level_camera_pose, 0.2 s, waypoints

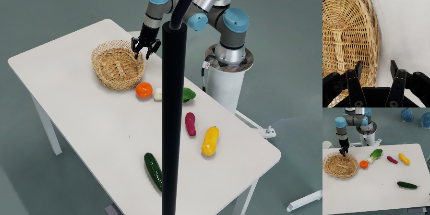R -93 960 1226, -29 95 -11, 89 31 33, 54. Camera 1012, 0 73 69, 100 0 0
R477740557471595489589531533054

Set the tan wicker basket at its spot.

R477740557471595490589531533051
